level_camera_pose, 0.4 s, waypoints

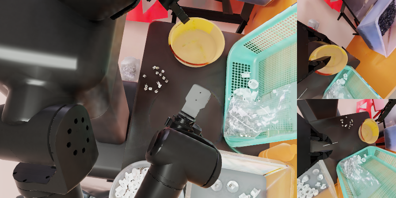R 120 839 200, 26 91 33, 85 -6 -52, 23. L 124 893 615, 56 82 -9, 35 -33 -88, 47. Camera 990, 0 95 32, 100 0 0
R530710300526591533585494448023 L531723404556582491535467412047

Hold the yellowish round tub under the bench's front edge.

R526736303504598519597500477022 L525726409551586493543467416046
